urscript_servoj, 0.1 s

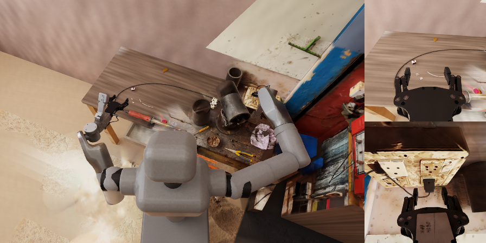R joints 79 64 -81 -75 -63 -44 38, 584 -466 117, 56 -14 -82, 28 96 2, 49. L joints 3 13 -30 -125 -5 50 -47, 465 325 198, 93 -28 -26, -28 -96 5, 70. Camera -172 -20 1197, 46 0 -89, 5 -100 2
servoj([1.3746, 1.1218, -1.4099, -1.3111, -1.0915, -0.7759, 0.6683]) # right
rq_move(76) # right
servoj([0.0610, 0.2283, -0.5201, -2.1754, -0.0906, 0.8709, -0.8161]) # left
rq_move(0) # left

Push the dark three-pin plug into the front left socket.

servoj([1.3800, 1.1682, -1.4214, -1.3636, -1.0271, -0.7213, 0.7297]) # right
rq_move(73) # right
